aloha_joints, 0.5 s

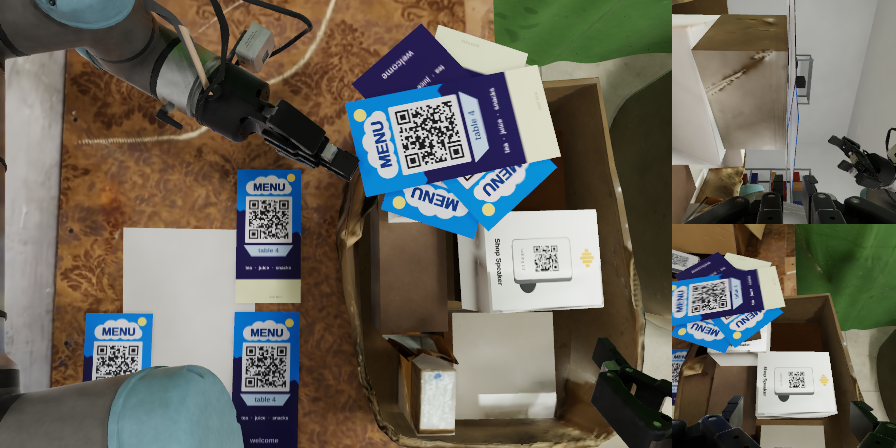R joints -73 -54 -111 -76 82 -163, 379 -282 429, 49 1 -87, -3 -100 -2, 88. L joints -80 -134 -57 -169 39 -90, 560 -29 307, -50 -87 1, 1 0 100, 19. Camera 444 1 859, 9 -4 -99, 0 -100 4
[-1.403, -2.331, -0.995, -2.958, 0.687, -1.569, 0.22, -1.278, -0.947, -1.946, -1.330, 1.436, -2.845, 1.00]

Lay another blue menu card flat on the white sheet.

[-1.429, -2.302, -1.047, -2.935, 0.661, -1.569, 0.12, -1.278, -0.947, -1.946, -1.330, 1.436, -2.845, 1.00]
